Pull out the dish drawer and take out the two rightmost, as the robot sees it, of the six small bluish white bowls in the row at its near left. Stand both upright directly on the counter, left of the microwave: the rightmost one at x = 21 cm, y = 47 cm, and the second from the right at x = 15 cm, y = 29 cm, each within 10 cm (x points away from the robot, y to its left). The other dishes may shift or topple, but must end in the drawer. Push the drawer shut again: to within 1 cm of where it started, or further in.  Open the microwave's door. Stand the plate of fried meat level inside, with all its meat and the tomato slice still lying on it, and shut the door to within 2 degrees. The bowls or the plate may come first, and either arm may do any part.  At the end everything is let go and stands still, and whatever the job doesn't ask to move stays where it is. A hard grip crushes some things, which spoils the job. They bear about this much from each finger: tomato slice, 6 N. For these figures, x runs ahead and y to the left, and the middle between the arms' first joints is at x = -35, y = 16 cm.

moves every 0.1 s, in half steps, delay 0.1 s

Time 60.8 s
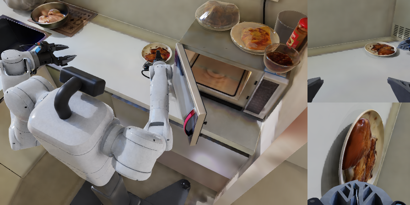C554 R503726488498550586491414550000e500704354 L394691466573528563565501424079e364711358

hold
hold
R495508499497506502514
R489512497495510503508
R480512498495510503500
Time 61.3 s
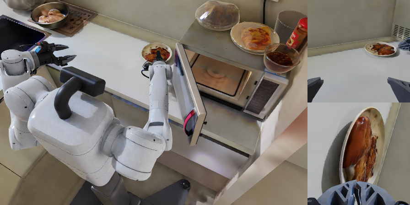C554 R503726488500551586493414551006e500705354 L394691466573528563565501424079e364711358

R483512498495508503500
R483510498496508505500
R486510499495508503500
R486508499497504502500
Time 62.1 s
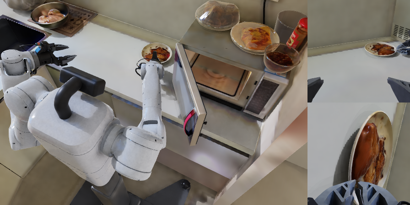C554 R499729488507556583502417556006e494704356 L394691466573528563565501424079e364711358

R491504501497506502500
R488506500
R491502501498504501500
R493504500498506501500
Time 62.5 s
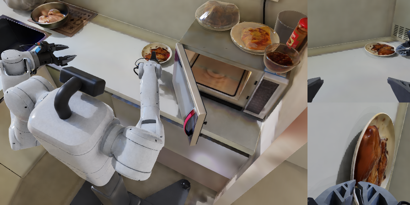C554 R498730488510557582505418557006e492704357 L394691466573528563565501424079e364711358

R488504500499504503500
R490506499497504502500e505496504
R490506499e507496505
R496502500497504499500
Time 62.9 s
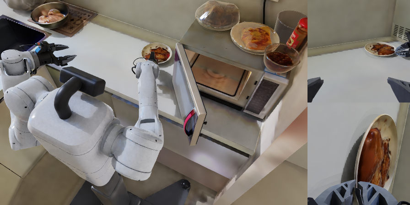C554 R496731487512558580508419558006e492704357 L394691466573528563565501424079e364711358

R497504499
R494502501
R497500502
hold
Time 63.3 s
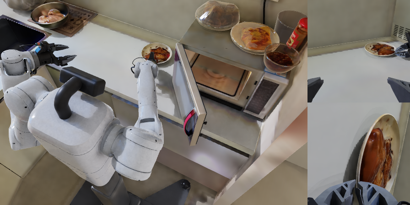C554 R496732487513559579509420559006e492703358 L394691466573528563565501424079e364711358

R497496502
R497496502
hold
hold
hold
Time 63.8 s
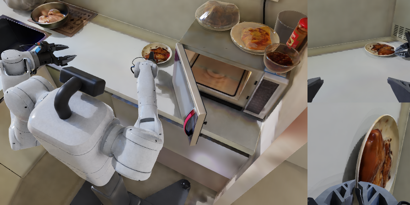C554 R495732487513559580509419559006e491703358 L394691466573528563565501424079e364711358

hold
R500502500500500500510
R500502500500500500510
R500500500500500500505
hold
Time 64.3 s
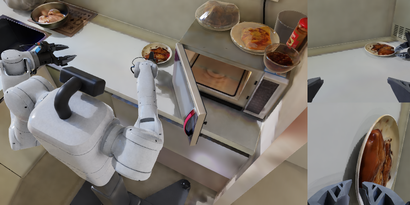C554 R495732487513559579509419559016e491703358 L394691466573528563565501424079e364711358

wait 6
R501502506
R502506511
R503508512
R503506512
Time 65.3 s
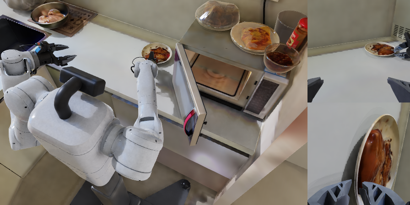C554 R496732489513559580509419558016e491702359 L394691466573528563565501424079e364711358

R503506510
R502506508
R502506508
R501506509e514492508
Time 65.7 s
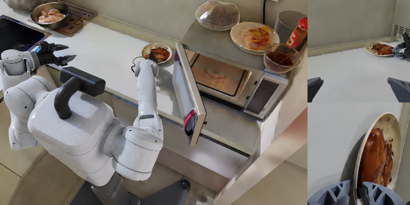C554 R496734491513559580509419559016e491701361 L394691466573528563565501424079e364711358

R501506506e516492507
R509506504
R506504503
R506506503
